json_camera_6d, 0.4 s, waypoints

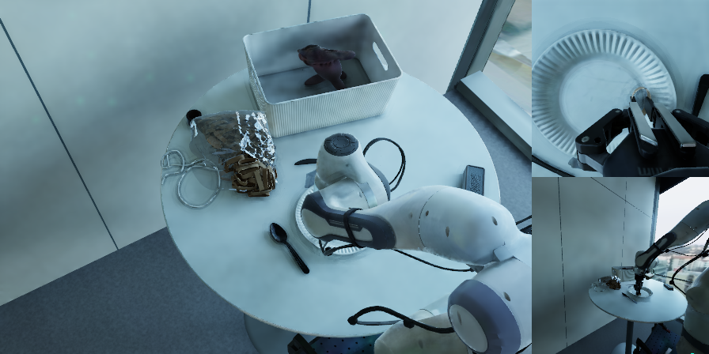R 150 134 1339, 0 58 81, -73 56 -40, 19. Camera 1206, 0 -56 -83
{"arm": {"position": [0.150, 0.134, 1.339], "rotation": [0.684, 0.593, -0.424, -0.729, 0.556, -0.399], "gripper": 0.019}}

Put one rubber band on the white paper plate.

{"arm": {"position": [0.151, 0.122, 1.347], "rotation": [0.690, 0.598, -0.408, -0.724, 0.571, -0.387], "gripper": 0.000}}
